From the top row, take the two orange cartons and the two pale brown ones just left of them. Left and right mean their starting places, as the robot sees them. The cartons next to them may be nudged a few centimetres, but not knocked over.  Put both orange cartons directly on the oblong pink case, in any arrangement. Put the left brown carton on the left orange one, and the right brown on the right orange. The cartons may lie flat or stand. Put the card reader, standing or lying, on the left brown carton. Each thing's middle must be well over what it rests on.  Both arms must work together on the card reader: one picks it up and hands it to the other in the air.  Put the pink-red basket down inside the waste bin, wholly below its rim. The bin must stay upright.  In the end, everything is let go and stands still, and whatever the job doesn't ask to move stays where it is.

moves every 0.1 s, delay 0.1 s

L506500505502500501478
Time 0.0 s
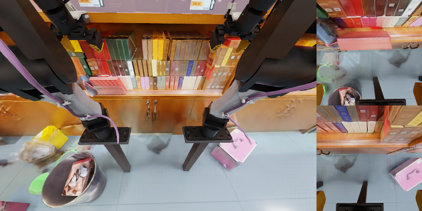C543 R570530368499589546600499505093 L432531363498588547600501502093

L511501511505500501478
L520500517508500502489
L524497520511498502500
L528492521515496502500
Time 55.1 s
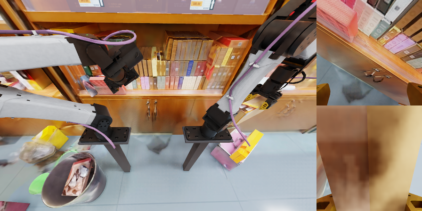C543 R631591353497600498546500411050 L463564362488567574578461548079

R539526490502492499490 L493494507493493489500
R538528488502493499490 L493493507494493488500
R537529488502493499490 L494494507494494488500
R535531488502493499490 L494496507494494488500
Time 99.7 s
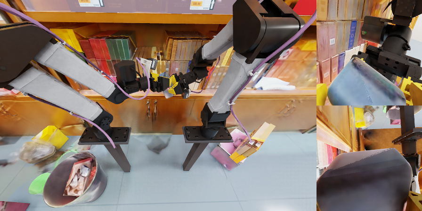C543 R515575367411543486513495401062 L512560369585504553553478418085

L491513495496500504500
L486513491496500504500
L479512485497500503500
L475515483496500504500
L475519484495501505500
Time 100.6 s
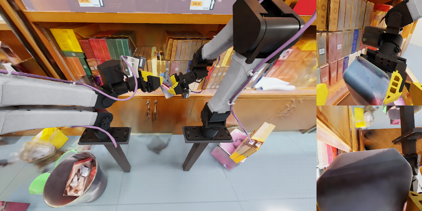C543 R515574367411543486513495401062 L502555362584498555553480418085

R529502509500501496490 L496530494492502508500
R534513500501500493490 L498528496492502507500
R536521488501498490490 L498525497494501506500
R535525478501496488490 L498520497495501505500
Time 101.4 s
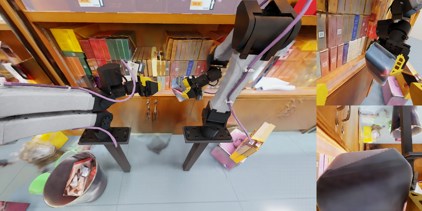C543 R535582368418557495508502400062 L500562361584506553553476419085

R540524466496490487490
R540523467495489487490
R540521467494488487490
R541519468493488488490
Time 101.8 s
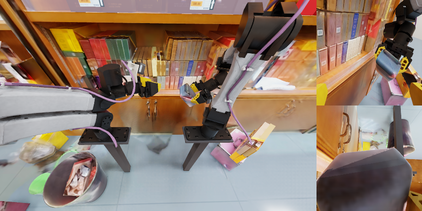C543 R548589365426568496510506401062 L500562360585507553553476418085

R542517469493487488490
R543514472494487489490
R545512474495486489490
R545511475495486489490
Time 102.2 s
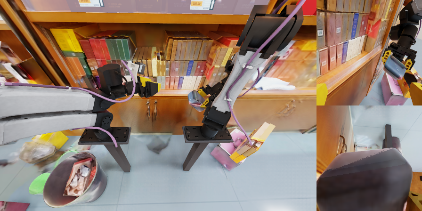C543 R560594361434575494514505401062 L500562361585507553553477418085

R545511475494486489490
R545511476494486489490
R546511476494486489490
R548512477494486489490
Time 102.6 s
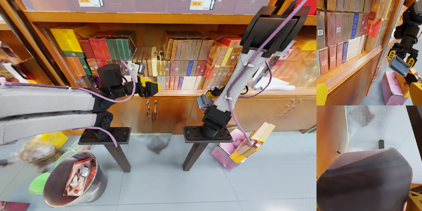C543 R574598360444582492520504402062 L500563361585507553553477418085

R549512477494486489490
R549512477494485490490
R549511477494485490490
R549511476494486490490
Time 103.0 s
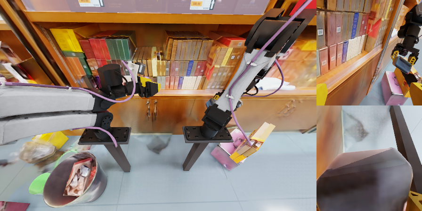C543 R590602358454588490527503404062 L500563361585507553553477418085

R548511476493486489490
R549511476493486489490
R549511476493486489490
R550510476493486489490
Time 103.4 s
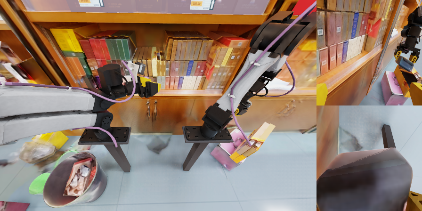C543 R604605356464593490533502406062 L500563361585507553553477418085

R551510476493487489490
R552510476492487489490
R552511476492487489490
R552511476492487489490
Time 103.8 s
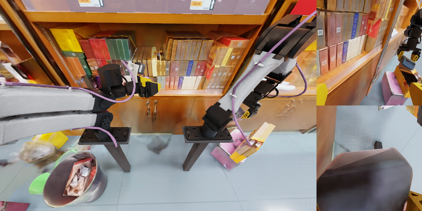C543 R618608354474596490539500408062 L500563361585507553553477418085

R552511476492487489490
R553511476491488488490
R554511476491488488490
R555511475491488488490
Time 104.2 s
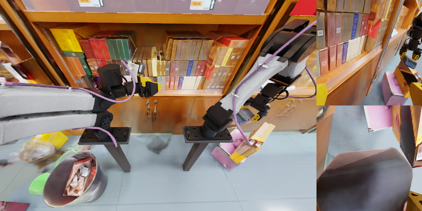C543 R632611353484598489545498411062 L500562361585507553553477418085

R555511475491488487490
R555512475491489487490
R555513475491489487490
R554513476491489487490
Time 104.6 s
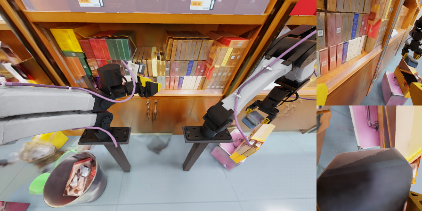C543 R646615350494599490550494414062 L500562361585507553553477418085

R543509478490491489490
R537510479490492490490
R533511481490494491490
R533513481490494491490
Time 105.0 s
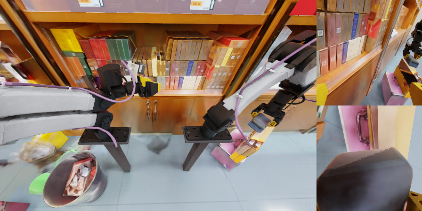C543 R654618349501600490554491416062 L500562361585507553553477418085

R531512480490495491490
R527507480490496492490
R522506481491497493490
R520507482491498493490
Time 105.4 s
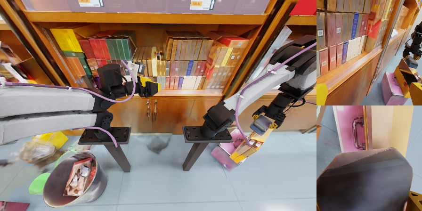C543 R659622348505599491557490418062 L500562361585507553553477418085

R517509482491498494490
R515511482490498495490
R513512482490499495490
R513513482490499496490
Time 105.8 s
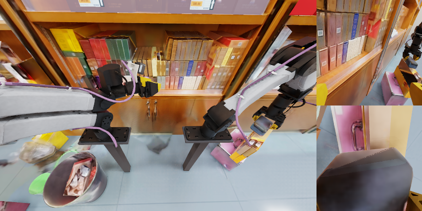C543 R661624349506599491557489419062 L500562361585507553553477418085

R512510482490499495490
R512507481490499496490
R512504481490499495490
R511503481490499496490
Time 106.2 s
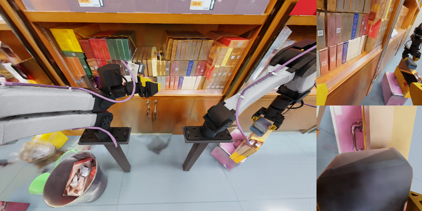C543 R661626349507599491557489419062 L500562361585507553553477418085

R511503481490499496490
R510503481490499496490
R510503482491499496490
R509501486492499497490
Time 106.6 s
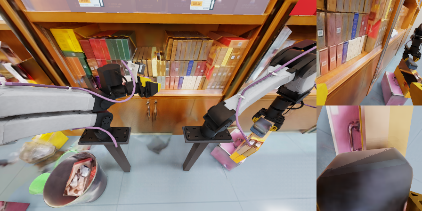C543 R662627347508599489557487419062 L500562361585507553553477418085

R507499490494499497490
R505498495496500498490
R503497498498500498490
R502497499
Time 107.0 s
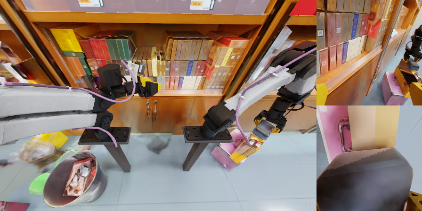C543 R663628344510598484558481421062 L500562361585507553553477418085

R501498500
R500498501
hold
R500499501
R500498501
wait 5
R500501501
R500504501
R500506502
R499509502
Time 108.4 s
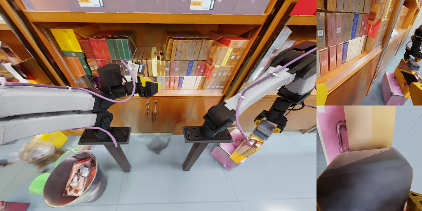C543 R664628344511598483558480421062 L500562361585507553553477418085

R498511501
R497513501
R496513501
R494513500
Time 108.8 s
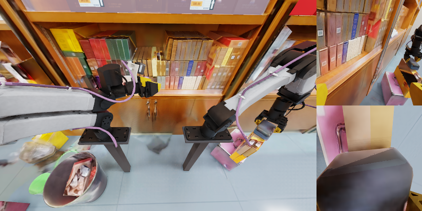C543 R665627344512598484557479421062 L500562361585507553553477418085

R493514500499500503490
R493513500499500503490
R493513500499500503490
R493513499499500503490
R493511499499500503490
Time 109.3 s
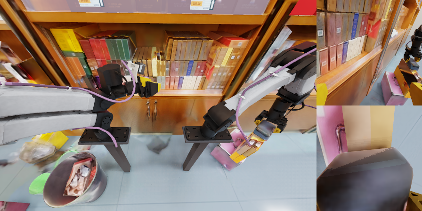C543 R665629344512598483557479421062 L500562361585507553553477418085

R495507499
R497503500
R497503499
R497503499
R497503500
R497503500
R498503500
R498503499
R498503500
R498502500
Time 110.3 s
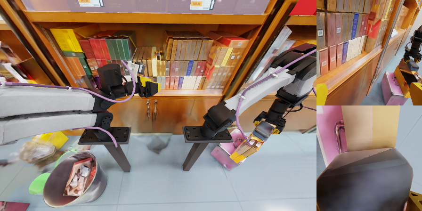C543 R664630344511598483557479421062 L500562361585507553553477418085

R498502500
R498502500
R498502500
R498502500
R498502500
R498502500
R498502501500500501528
R498502500500500501528
R498501500500500501524
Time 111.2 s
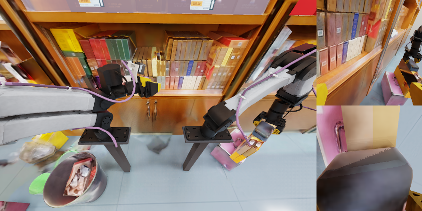C543 R664630344511598483557479421065 L500562361585507553553477418085

R501496501
R503494502
R503494501
R503494501
R502486502
R501477503
R501465503
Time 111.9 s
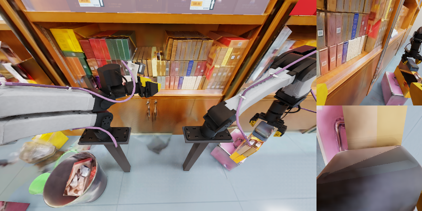C543 R663632343509598482558480421089 L500562361585507553553477418085

R502452502
R505444501502500497500
R507443499502500497500
R508449498501500497500
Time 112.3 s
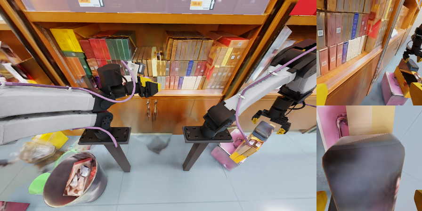C543 R662625343508598481558480421089 L500562361585507553553477418085

R506456498
R504468497
R503475497
R505479498
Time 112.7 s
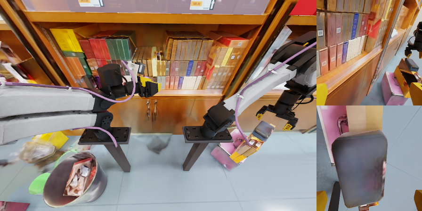C543 R662616343509598482558480421089 L500562361585507553553477418085

R507480498
R508480499502500497500
R509480499502500497500
R509482500502500497500
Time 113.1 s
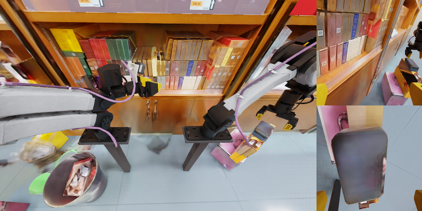C543 R662616343508598481558480421089 L500562361585507553553477418085

R506487501
R501495501
R498501500
R498503500
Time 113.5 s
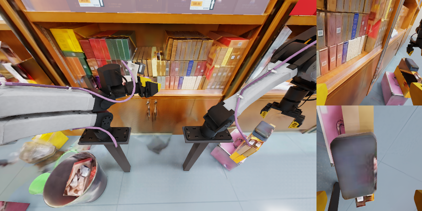C543 R665610342511598483557480420089 L500562361585507553553477418085

R499503500
R499503500
R500503500
R500503500
